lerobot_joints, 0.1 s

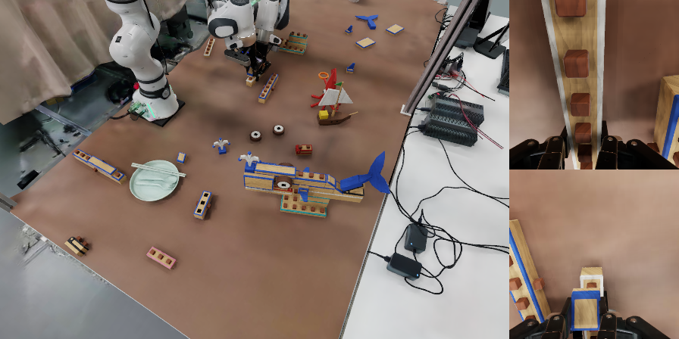R joints 18 3 34 -155 17 166 128, 267 -172 78, 1 19 -98, -100 4 0, 31. L joints -51 43 -18 -110 -8 173 -142, 263 -135 18, -1 -42 -91, 100 -3 0, 32. Camera 838 -1160 901, -28 50 -82, 88 48 -1
{"right_j1.pos": 17.9, "right_j2.pos": 3.4, "right_j3.pos": 34.2, "right_j4.pos": -155.4, "right_j5.pos": 17.5, "right_j6.pos": 166.1, "right_j7.pos": 127.8, "right_grip.pos": 36, "left_j1.pos": -51.4, "left_j2.pos": 42.9, "left_j3.pos": -17.6, "left_j4.pos": -110.1, "left_j5.pos": -8.2, "left_j6.pos": 173.4, "left_j7.pos": -141.7, "left_grip.pos": 37}

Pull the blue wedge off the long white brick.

{"right_j1.pos": 18.0, "right_j2.pos": 1.6, "right_j3.pos": 34.7, "right_j4.pos": -155.7, "right_j5.pos": 18.9, "right_j6.pos": 164.8, "right_j7.pos": 126.9, "right_grip.pos": 0, "left_j1.pos": -51.1, "left_j2.pos": 44.6, "left_j3.pos": -17.3, "left_j4.pos": -110.7, "left_j5.pos": -8.1, "left_j6.pos": 173.2, "left_j7.pos": -141.4, "left_grip.pos": 0}
